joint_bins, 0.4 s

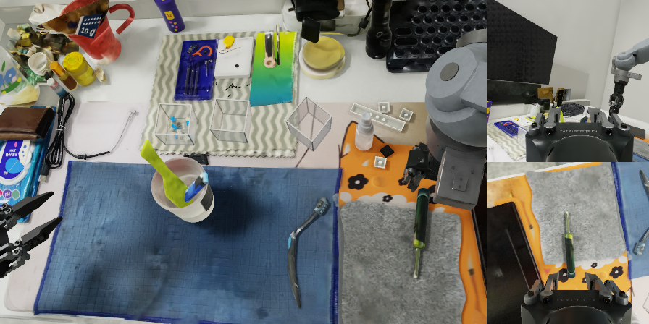R joints -137 -37 67 100 -21 29 -43, 418 -324 84, 2 3 -100, 23 97 3, 43. L joints 105 -37 -30 -97 -60 -26 53, 354 207 187, 56 -82 8, -82 -54 18, 47. Camera 148 -198 855, 38 18 -91, 7 -98 -17

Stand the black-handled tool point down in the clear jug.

125 124 128 125 123 131 130 106 128 128 127 128 128 129 128 119
